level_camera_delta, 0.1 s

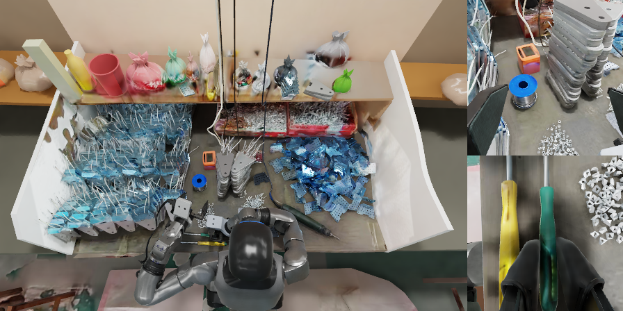R -83 1144 250, -64 76 -10, 8 19 98, 13. L -138 958 336, 35 33 88, 93 -2 -36, 82. Camera 1157, 0 88 47, 100 0 0

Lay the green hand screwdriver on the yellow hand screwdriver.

R499498502502500501513 L500500500
